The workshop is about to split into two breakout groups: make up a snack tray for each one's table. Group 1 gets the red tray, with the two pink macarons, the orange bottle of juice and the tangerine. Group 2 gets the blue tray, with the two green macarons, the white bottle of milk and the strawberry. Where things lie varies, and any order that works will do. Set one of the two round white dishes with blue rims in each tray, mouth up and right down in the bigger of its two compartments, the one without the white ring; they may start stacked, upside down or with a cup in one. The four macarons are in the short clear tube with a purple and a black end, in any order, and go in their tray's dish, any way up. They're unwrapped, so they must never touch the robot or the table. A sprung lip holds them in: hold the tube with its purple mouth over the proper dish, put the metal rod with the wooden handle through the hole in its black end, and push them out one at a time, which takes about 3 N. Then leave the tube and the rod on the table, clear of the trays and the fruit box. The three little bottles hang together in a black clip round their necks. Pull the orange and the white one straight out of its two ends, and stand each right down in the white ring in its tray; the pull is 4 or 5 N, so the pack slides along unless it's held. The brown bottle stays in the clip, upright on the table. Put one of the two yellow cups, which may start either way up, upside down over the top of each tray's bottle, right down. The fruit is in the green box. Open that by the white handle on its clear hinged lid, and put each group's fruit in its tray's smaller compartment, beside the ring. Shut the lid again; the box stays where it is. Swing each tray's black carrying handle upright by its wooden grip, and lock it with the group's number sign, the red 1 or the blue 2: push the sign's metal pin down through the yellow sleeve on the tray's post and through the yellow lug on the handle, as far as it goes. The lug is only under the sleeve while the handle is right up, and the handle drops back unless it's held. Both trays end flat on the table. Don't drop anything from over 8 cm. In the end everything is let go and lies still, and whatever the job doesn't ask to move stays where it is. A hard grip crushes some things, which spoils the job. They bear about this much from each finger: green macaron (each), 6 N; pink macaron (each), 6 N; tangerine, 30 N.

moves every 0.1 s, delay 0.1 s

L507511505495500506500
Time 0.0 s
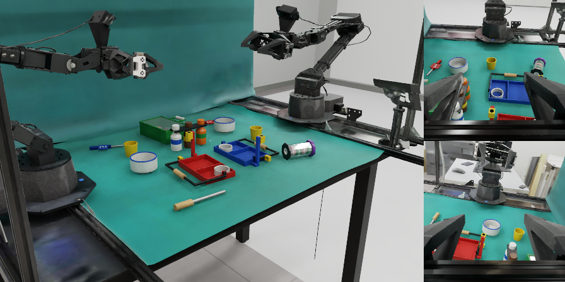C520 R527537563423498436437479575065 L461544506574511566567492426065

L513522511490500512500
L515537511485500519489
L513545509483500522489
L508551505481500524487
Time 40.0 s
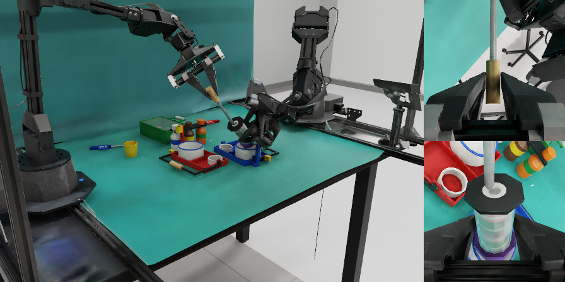C520 R519591521433555550514443581038 L498560500549581467586450506014

R491495501 L488487498
R496498501 L491490500500499500490
L495493500
R503502500 L498496503
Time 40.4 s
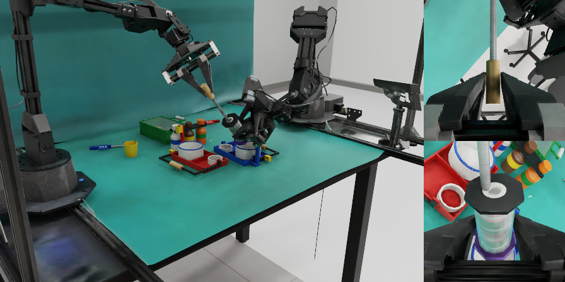C520 R516589522431553550516444581038 L495558499548581467587450506014

R504503500 L501497505
R504503500 L501497505
R504503500 L501497505
R503502500 L501497505
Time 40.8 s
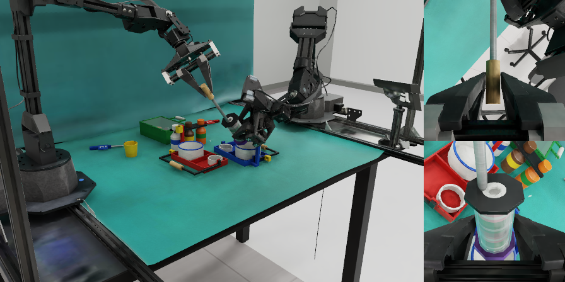C520 R516589522432553550516444581038 L495558499548581467587451506014

R503502500 L501496504
R502501500 L501496504
L501496504
L501496504
L500497504
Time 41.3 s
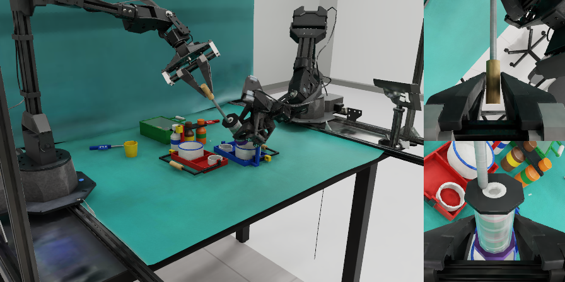C520 R516589522432553550516444581038 L495558500548581467587451506014

L501497502
L500498501
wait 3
L502499501
L504499502
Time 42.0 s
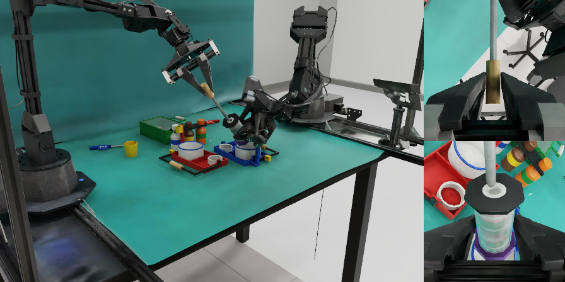C520 R516589522432553550516444581038 L496558500549581468586450506014

L504502502
L504505501
L504505501
L504505501
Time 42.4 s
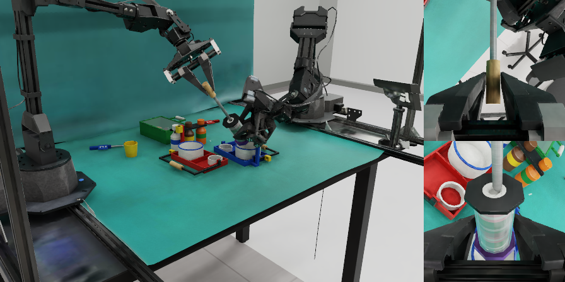C520 R516589522432553550516444581038 L497558501550581468586450507014

L503504501
L502503500
L502502500
L502502500
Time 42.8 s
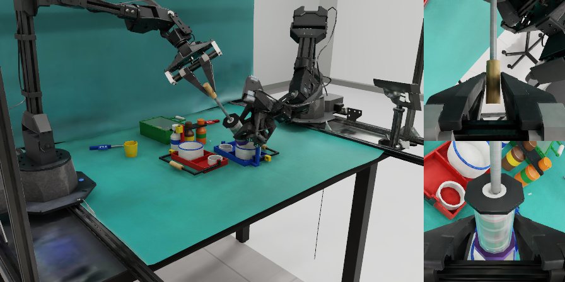C520 R516589522432553550516444581038 L497558502549581468586450507014

L501502500
L501502500
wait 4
L502505501
L503509503
L504510504
L504508503
L503506502
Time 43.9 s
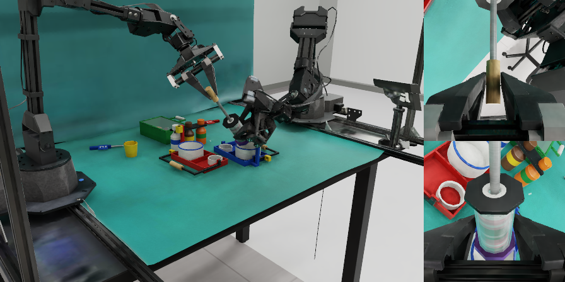C520 R516589522432553550516444581038 L499561503550581468586450507014

L503505502
L502503501
hold
hold
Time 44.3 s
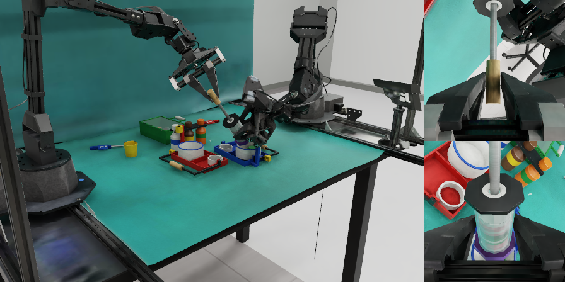C520 R516589522432553550516444581038 L500563504549581468586450507014

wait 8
L491485492501501498490
L483471485502500498490
L479470482
L480477483500499500490
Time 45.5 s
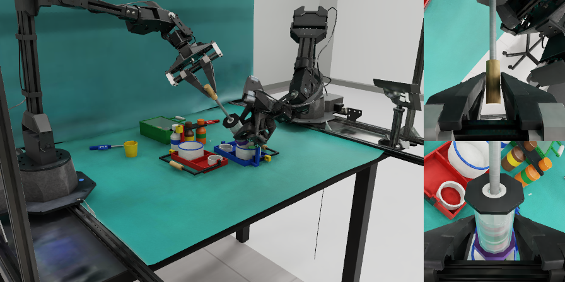C520 R516589522432553550516444581038 L497558501550581469586449505014

L473489491
L466495498
L453497505499498502490
L443498508500498502490
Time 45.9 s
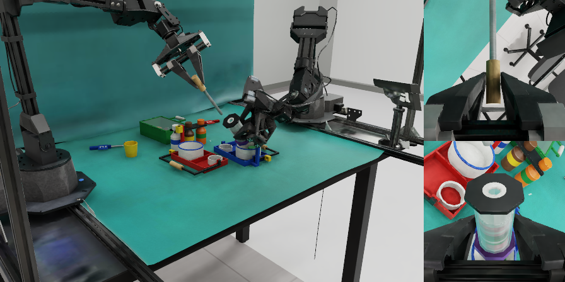C520 R516589522432553550516444581038 L488552498550581469586448504014

L437500504499498502490
L435501500499498502490
R486487490497500500490 L439502496498498502490
R473475480495500501490 L443503493498498501490
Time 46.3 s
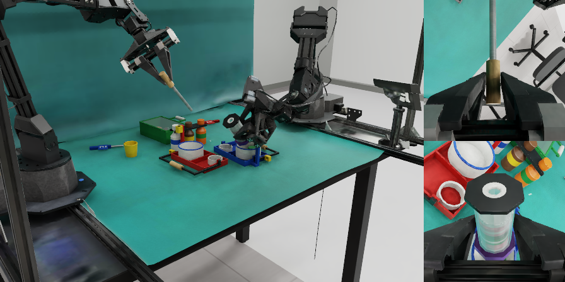C520 R516588520431554549515444582038 L465550500550581470586449505014

R452477483496501501490 L456504493497499501490
R435488493501502500490 L466504495497499501490
R426503505504502499490 L482505497497499501490
R423509512504502500490 L491505497497499500490
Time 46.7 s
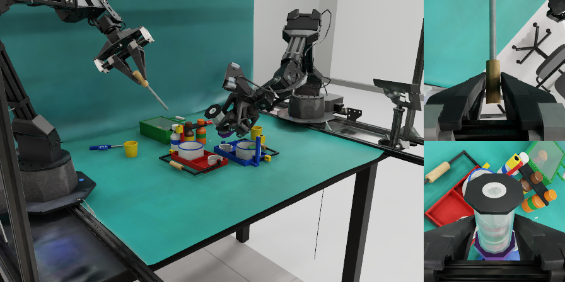C520 R501581516431555547514446583038 L453550499550581470586449505014

R433516516503502501490 L497505498
R444521517503501501490 L498505499
R465520510 L498504499
R481516502500499501490 L498504499
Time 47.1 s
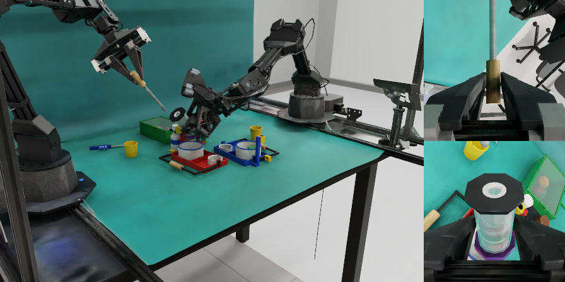C520 R477586523433553552517443580038 L452550498551581469586449506014

R493510497 L501509502497499501490
R497507496 L504514504497499501490
R498504497 L506515505
R498504497 L506513505
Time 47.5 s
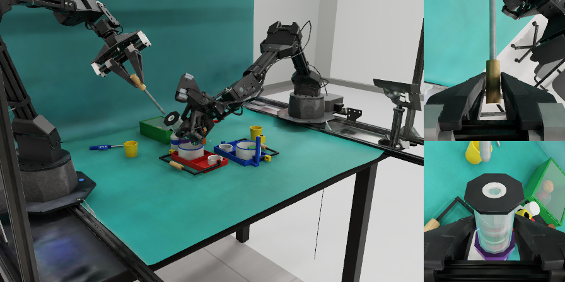C520 R476588523432553551516443581038 L452553499551580468586449509014

R498504497 L507509504500501500490
R499503498 L507507503
L506505500
L504503499
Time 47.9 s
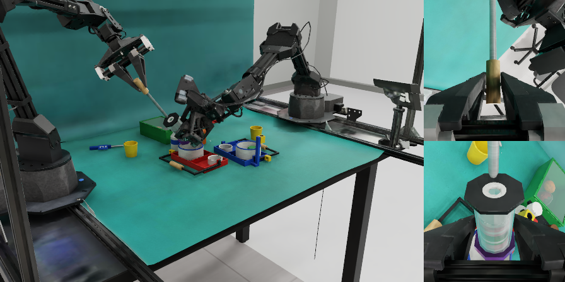C520 R475589522432553551516443581038 L454555501551580469586449508014

L502503499
L502502499
L502502499
L502502499
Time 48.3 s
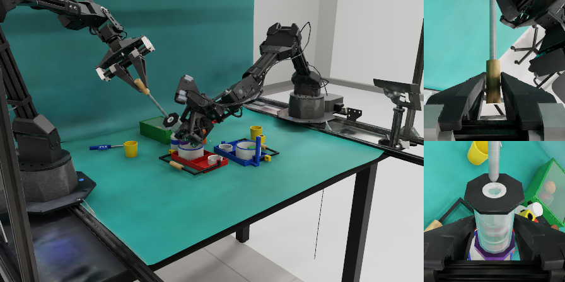C520 R475589522432553551516443581038 L454555501551580468586449508014

hold
hold
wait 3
L500502501501500500490
L501504502502499500490
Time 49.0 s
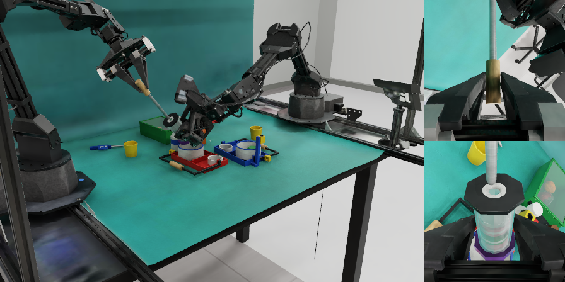C520 R475589522432553551516443581038 L454556501550580468586449508014

L502505502
L502505503
L502505503
L503505502
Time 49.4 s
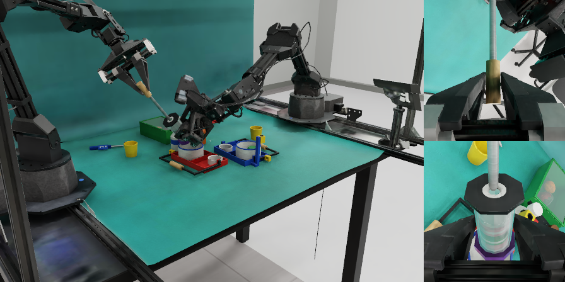C520 R475589522432553551516443581038 L455558502551581470586449508014

L502503501
hold
hold
hold
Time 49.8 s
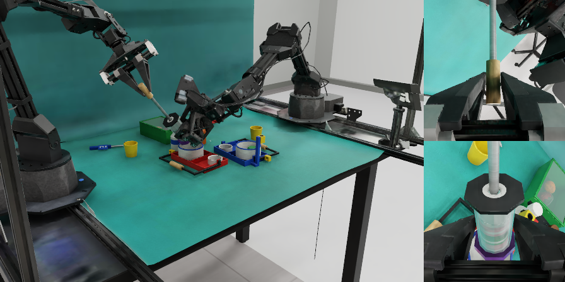C520 R475589522432553551516443581038 L456558502551581470586449508014

hold
L502506503
L505513506
L506514507
L506513506500499501490
L505511506
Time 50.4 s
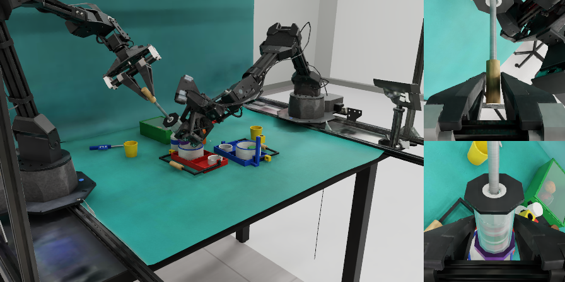C520 R475589522432553551516443581038 L458562504551581470586449508014

L504510505
L504508505
L504507505
L502504503
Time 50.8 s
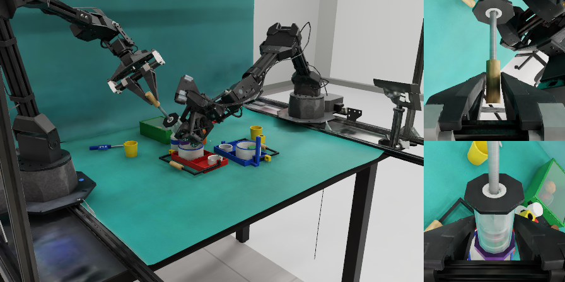C520 R475589522432553551516443581038 L460565505551581470586449508014

L500502502
hold
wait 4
L495484497504500499490
L490469493506500498490
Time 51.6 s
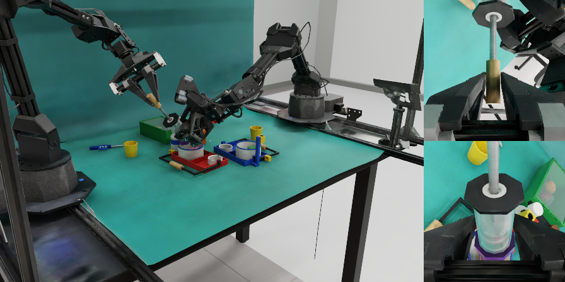C520 R475589522432553551516443581038 L460566506551581470586449508014

L485465488505500498490
L483467488502499499490
L485475490499499499490
L486482490497499500490
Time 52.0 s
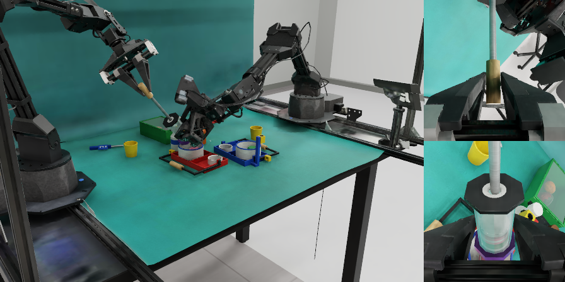C520 R475589522432553551516443581038 L455556500550581471586449506014

R513485501 L492488495
R526469502 L497491499
R548467500 L499493501
R564472497499499499490 L500494502
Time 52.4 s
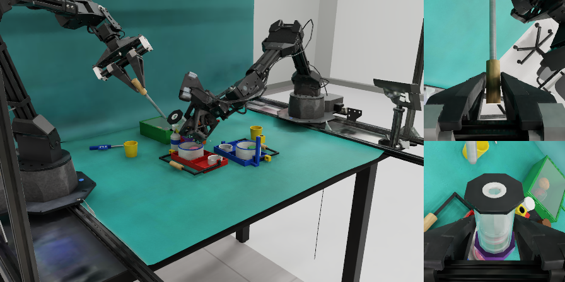C520 R482583523432553552517443580038 L453555499549581469586450507014

R574491497 L518493512
R576502500502499499490 L537493522501499500490
R565512503 L560495517
R555519505501500501490 L573496507501502500490
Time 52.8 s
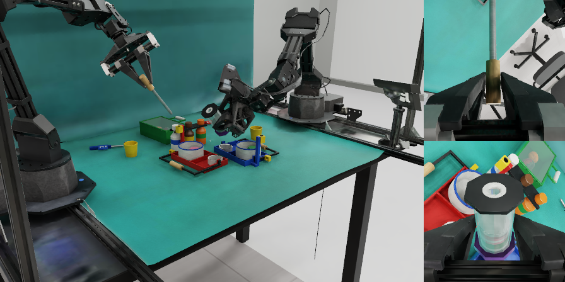C520 R505582520432553550515443580038 L459553504550582471586451509014

R533519505499501501490 L576496494
R516516504498501501490 L574496485
R504508504 L559498482500502499490
R500504505 L544500483
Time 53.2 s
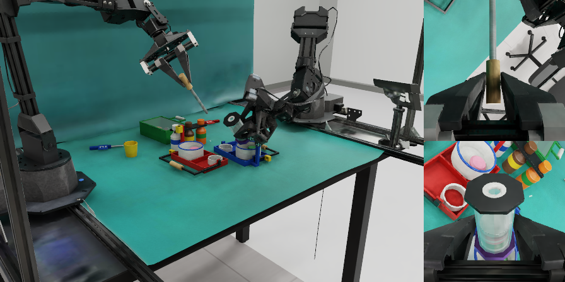C520 R517588520431553549516445582038 L487553501548582470587452507014

R498503506 L526503492
R498502506 L515506500
R499502506 L510507504
R499502506 L508507504
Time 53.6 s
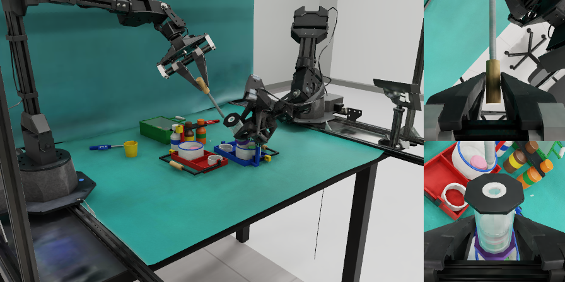C520 R517589520431553549516445582038 L493555499548582470587452507014

R499501504 L507504504
R499500503 L507502503501501498490
R499501502 L505500501502501498490
R500500500 L504499500
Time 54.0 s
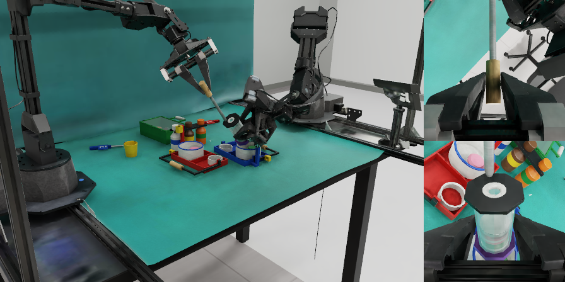C520 R516589521431553550516444581038 L494557501548582470587452508014

L503498500
L502499499
L502498499
L502499499
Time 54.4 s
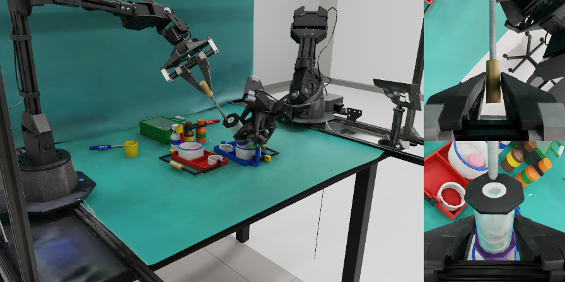C520 R516589521431553550516444581038 L495557501549582471587451508014

L502498498
L502499498
L501498499
hold
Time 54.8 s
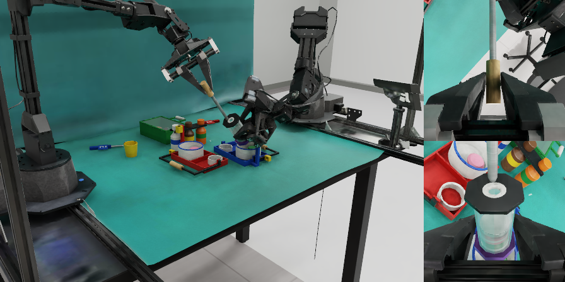C520 R516589521431553550516444581038 L495557501549582471587451507014

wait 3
L501501500500501499490
L503503500
L505503502
L506503505500500499490
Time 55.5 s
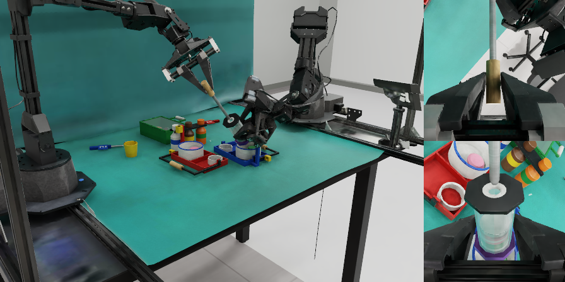C520 R516589521431553550516444581038 L496557501550582470586450506014

L505504503
L502507502
L501506501
L500505501
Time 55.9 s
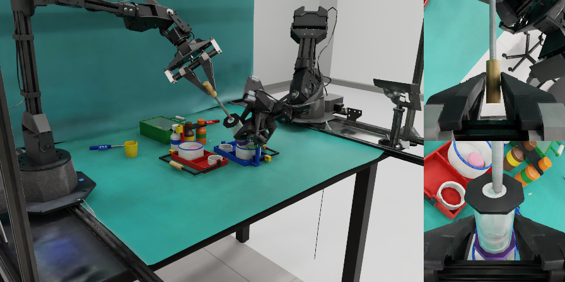C520 R517589521432553550516444581038 L497557501550581470586449505014

L500505501
L500505500
L500505500
L500505500
L500505501
L500504500
L499502499
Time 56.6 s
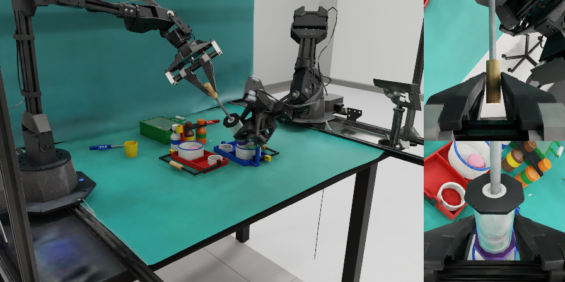C520 R516589521431552550516444581038 L498558502551581471585448505014

L499501499
L498501499
hold
L501510501499500502490
L504519503498499502490
L507520507500499502490
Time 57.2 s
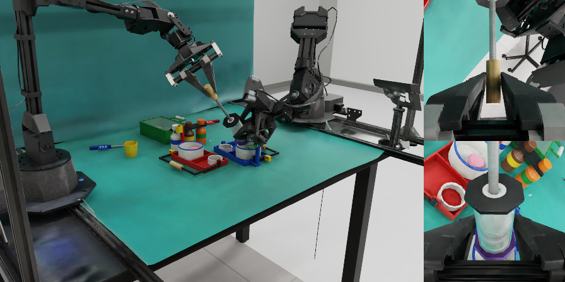C520 R516589521431553550517444581038 L498561502550581470586449506014

L508517508501499501490
L509512508502500500490
L510509509502500499490
L509508509
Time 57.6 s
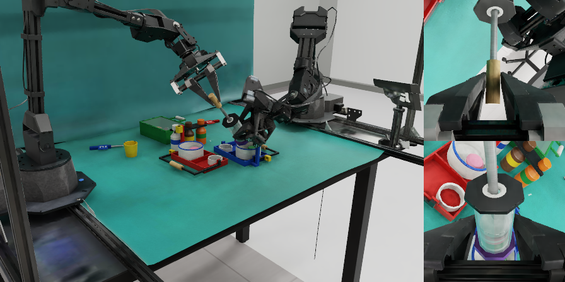C520 R516589522432553550517444581038 L501567505550581471586449506014

L508508508
L506507506
L505506505
L503503503
